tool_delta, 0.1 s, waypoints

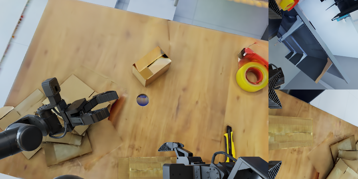R 79 786 -39, -56 83 1, 0 -1 100, 105. L -53 679 157, 93 -33 18, -15 -76 -63, 105. Camera 906, 0 96 28, 100 0 0

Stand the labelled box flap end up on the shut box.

R501495515501504503500 L500500500500500499499
